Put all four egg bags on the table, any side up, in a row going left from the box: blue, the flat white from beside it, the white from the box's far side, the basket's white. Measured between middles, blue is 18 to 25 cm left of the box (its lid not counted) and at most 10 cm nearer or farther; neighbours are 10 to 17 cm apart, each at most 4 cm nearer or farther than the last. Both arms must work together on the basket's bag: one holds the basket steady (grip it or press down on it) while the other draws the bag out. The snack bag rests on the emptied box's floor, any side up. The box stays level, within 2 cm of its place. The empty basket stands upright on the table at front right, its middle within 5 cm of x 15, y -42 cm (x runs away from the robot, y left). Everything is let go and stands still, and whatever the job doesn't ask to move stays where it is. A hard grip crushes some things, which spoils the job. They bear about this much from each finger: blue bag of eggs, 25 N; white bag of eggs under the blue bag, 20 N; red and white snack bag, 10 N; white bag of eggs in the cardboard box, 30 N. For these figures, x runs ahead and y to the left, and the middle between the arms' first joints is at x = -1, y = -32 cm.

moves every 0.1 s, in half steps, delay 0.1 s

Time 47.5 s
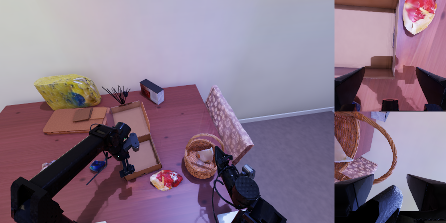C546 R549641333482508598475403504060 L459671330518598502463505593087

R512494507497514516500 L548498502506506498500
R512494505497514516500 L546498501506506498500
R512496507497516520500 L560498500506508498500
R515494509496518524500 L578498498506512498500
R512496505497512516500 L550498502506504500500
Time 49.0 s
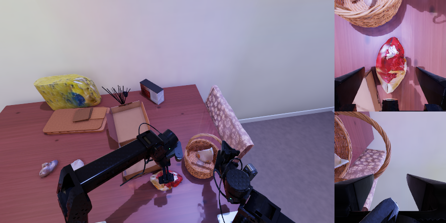C546 R553638337502511599507401511060 L501672326523597504487499599087

L550550504506506498500
L536532503506504498500
L516530505
L505532508
L501538508
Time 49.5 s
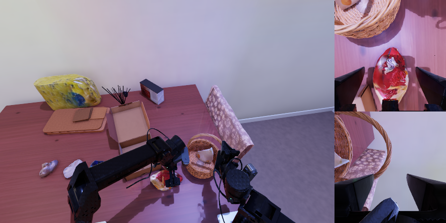C546 R553638337502512599506401512060 L507681325525597504491498600087

L503532508
L504524506
L504520506
L502518504
L502518504
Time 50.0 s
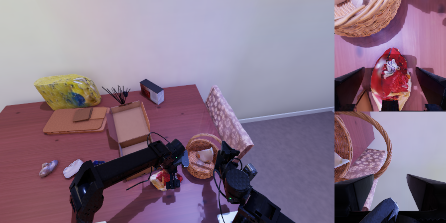C546 R553639337502512599506401512060 L507687325525597504491498600087

L502518506
L502518506
L500512506
L502506506
L502502506
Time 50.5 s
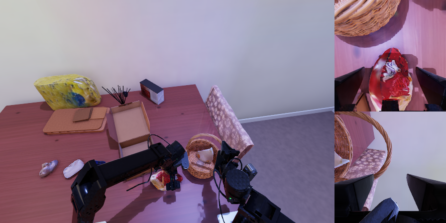C546 R553639337502512599506401512060 L507690325525597505491498600087

L500504504
L500502504
L500502504
hold
hold
hold
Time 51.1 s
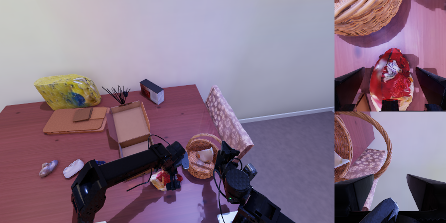C546 R553639337502512599506401512060 L507690326524597506490496599087

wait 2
L500506500
L500510500
L502512502
L502514502
L500518500
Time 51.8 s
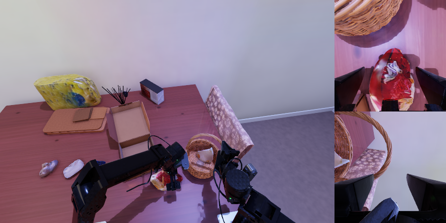C546 R553639337502512599506401512060 L508692326525597506490496599087

L500516498
L500516500
L500516500
L500516500
L500516500
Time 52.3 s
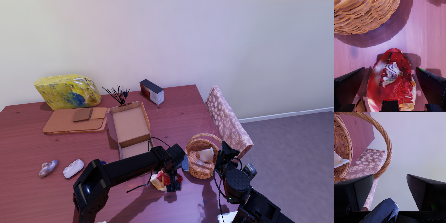C546 R553639337502512599506401512060 L507695326525597506490496599087

L502516500
L500516500
L500516500
L500518500
L500516500
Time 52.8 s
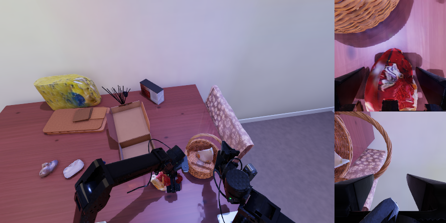C546 R553639337502512599506401512060 L508698326525597506490496599087

L500516500
L500516500
L500516500
L500500500
L500500500500500500500
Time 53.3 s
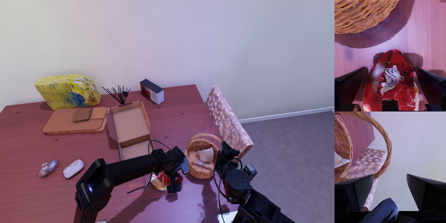C546 R553639337502512599506401512060 L508699326526596507490496599087

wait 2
L490502499500500506500
L482504499499500512500
L478504498497500516500
L484502499497500510500
L484502499497500510500
L480502499499500512500
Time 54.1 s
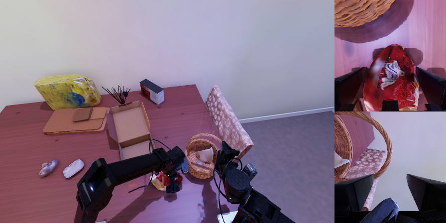C546 R553639337502512599506401512060 L505699326519598506489496599087

L478502498499500514500
L482502501499502512500
L488502499499502508500
L492502499
L494502500
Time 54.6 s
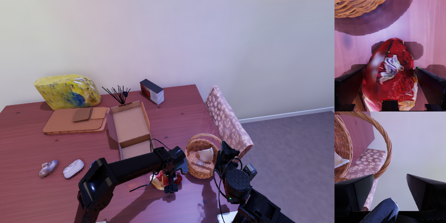C546 R553639337502512599506401512060 L503699325514599505489496599087

L494502500
L494502500
L496502500
L496502500
hold
hold
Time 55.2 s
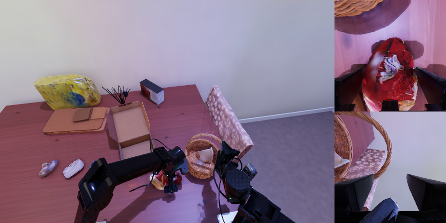C546 R553639337502512599506401512060 L503699325513599505490496599087

hold
L498502502500500502495
L498500502500500502495
L500500502
L500500502
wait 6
L502458500500500500495
L504416498500500500507
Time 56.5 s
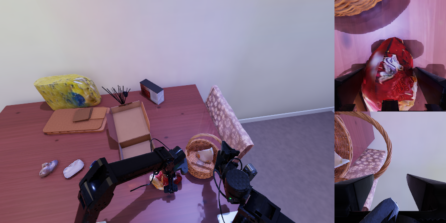C546 R553639337502512599506401512060 L502699326510599506490495599084

L507384492
L507376490496502494500
L480412505494508496500
L456444521494516498500
L454466527494518498500
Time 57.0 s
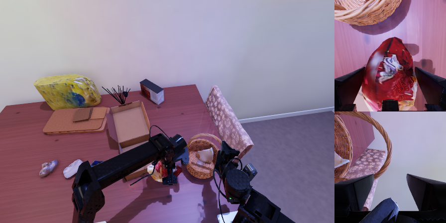C546 R553639337502512599506401512060 L498677329510599506494494600084

L456476529496520496500
L458484529496524494500
L456488531495524492500
L451492535494524494500
L449492534494526494500
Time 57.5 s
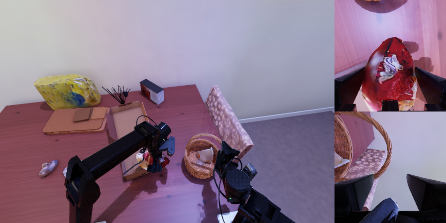C546 R553639337502512599506401512060 L484675340509600504507495600084

L455492533495526492500
L455492533497526492500
L455492535497524492500
L457492533497524492500
L466516528495522492500
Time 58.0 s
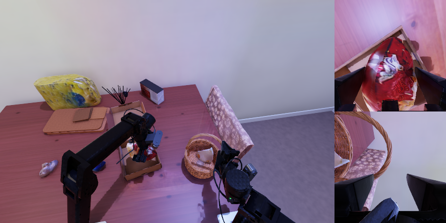C546 R553639337502512599506401512060 L470675350509600502524496597084

L472538522495520492500
L485542515497516490500
L499548508499510490500
L512548501499506490500
L518548495499502490500
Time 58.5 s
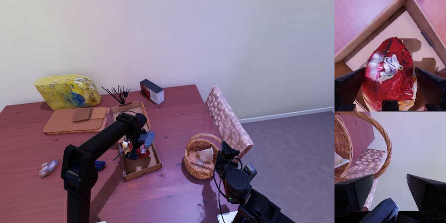C546 R553639337502512599506401512060 L463687354508600500532498595084

L518536495499502490500
L518524497499502490500
L518518495499500490500
L517516493497500490500
L517514493497500490500
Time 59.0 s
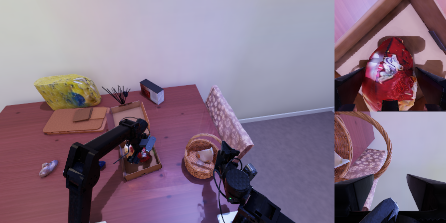C546 R553639337502512599506401512060 L463694354508600500533497594084

L517512493497500490500
L517510493497500492500
L516510495497500492500
L515510493497500492500
L515504493497500492500
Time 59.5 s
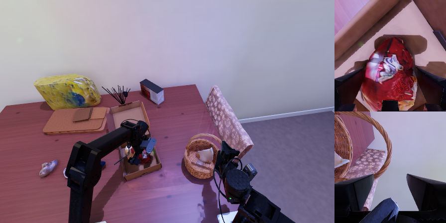C546 R553639337502512599506401512060 L463698355509600500533497594084

L515498493497500492500
L515496493497500492500
L515496493499500492500
L517496493499500492500
L514496495497500492500
L512498495496500494500
L504498498
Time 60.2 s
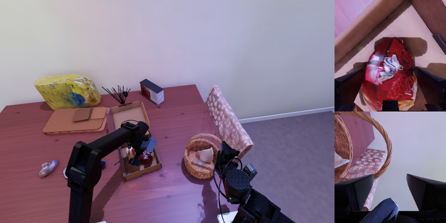C546 R553639337502512599506401512060 L465698354512599499533497594084

hold
hold
L500498500500500500514
hold
hold
hold
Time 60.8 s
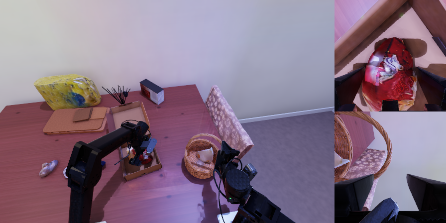C546 R553639337502512599506401512060 L465698354512599499533497594087

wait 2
L498470500
L498440500
L498424498
R487502509500506500500 L498424496
R474504520500512500500 L497426492498498498500
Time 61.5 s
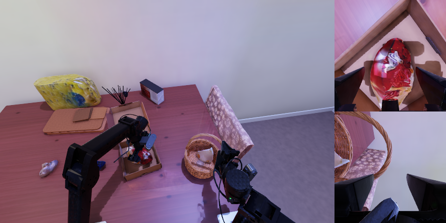C546 R552639337503513599505401512060 L466686354513599500533496594087

R472500526502516500500 L495426492
R473494534504518504500 L493430479495492486500
R471496542504518504500 L493436465494484475500
R481498547504514504500 L495452458492480467500
R490498549504510504500 L495466460493478465500
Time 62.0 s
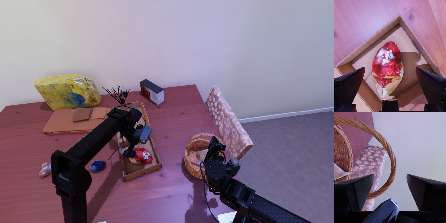C546 R545641346515513598505401512060 L464669349526597499525495597087

R500496548504504504500 L499480462493480465500
R500498548 L500482466495480464500
R500496530 L500484466495478464500
R497496512 L498482468497478464500
R498496504 L498482468497478464500
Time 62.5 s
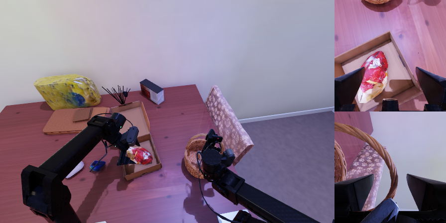C546 R546642354516512598507401511060 L463665339551586500507496600087

R498496502 L500482468497480464500
R498496502 L500482468495480464500
R498498502 L498480468497480464500
L499486482498486476500
L501486486499488480500
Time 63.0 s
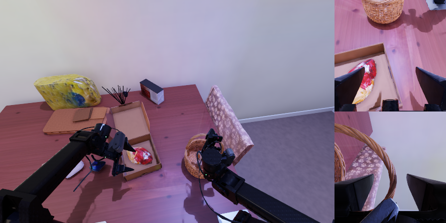C546 R546641354516512598507401511060 L462662331571570506491501600087

L499490484499488480500
L497488480498488478500
L499490490499492484500
L501492492501492488500
L499492492501492488500
